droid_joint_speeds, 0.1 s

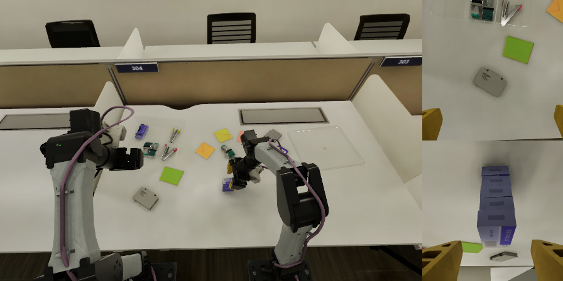R joints 11 106 74 -54 -29 100, 326 -85 88, -3 49 -87, -100 -5 1, 58. L joints 12 78 98 -83 7 10, 277 271 314, 45 -2 -89, 0 -100 3, 91. Camera -82 -7 858, 62 0 -78, -2 -100 -2

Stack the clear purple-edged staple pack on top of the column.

[0.00, -0.04, 0.11, -0.14, 0.00, 0.00, 0.39, 0.00, 0.00, 0.00, 0.00, 0.00, 0.00, 0.04]
